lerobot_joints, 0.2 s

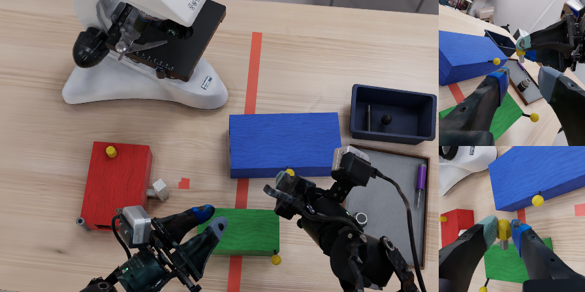R joints -10 29 -25 111 63 -29 -26, 272 -66 140, 64 39 -66, -10 -81 -58, 15. L joints 16 -34 41 84 -41 -28 -37, 206 34 153, 70 -71 5, -60 -55 59, 28. Camera 37 13 890, 35 3 -94, 9 -100 0
{"right_j1.pos": -9.6, "right_j2.pos": 29.1, "right_j3.pos": -25.1, "right_j4.pos": 111.0, "right_j5.pos": 63.5, "right_j6.pos": -29.4, "right_j7.pos": -25.6, "right_grip.pos": 16, "left_j1.pos": 16.0, "left_j2.pos": -34.5, "left_j3.pos": 40.8, "left_j4.pos": 83.7, "left_j5.pos": -40.5, "left_j6.pos": -27.8, "left_j7.pos": -36.8, "left_grip.pos": 30}

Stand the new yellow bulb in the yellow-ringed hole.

{"right_j1.pos": -12.7, "right_j2.pos": 25.3, "right_j3.pos": -26.4, "right_j4.pos": 113.1, "right_j5.pos": 62.5, "right_j6.pos": -28.4, "right_j7.pos": -22.2, "right_grip.pos": 0, "left_j1.pos": 16.1, "left_j2.pos": -34.7, "left_j3.pos": 40.9, "left_j4.pos": 84.1, "left_j5.pos": -41.0, "left_j6.pos": -27.5, "left_j7.pos": -36.9, "left_grip.pos": 29}
